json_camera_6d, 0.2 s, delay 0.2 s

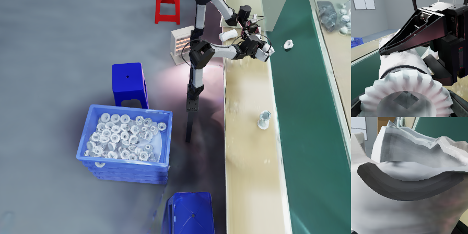R 535 -431 1506, 78 -31 54, -22 67 71, 57. L 499 -488 1536, 33 84 -43, -94 29 -16, 69. Camera 1389, 0 -46 -89
{"right": {"position": [0.535, -0.431, 1.506], "rotation": [0.583, 0.671, -0.459, -0.217, 0.673, 0.708], "gripper": 0.057}, "left": {"position": [0.499, -0.488, 1.536], "rotation": [0.006, -0.456, -0.890, -0.943, 0.294, -0.157], "gripper": 0.069}}

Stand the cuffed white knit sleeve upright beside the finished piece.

{"right": {"position": [0.535, -0.431, 1.506], "rotation": [0.582, 0.672, -0.458, -0.218, 0.672, 0.708], "gripper": 0.016}, "left": {"position": [0.504, -0.478, 1.532], "rotation": [0.006, -0.456, -0.890, -0.944, 0.291, -0.156], "gripper": 0.028}}
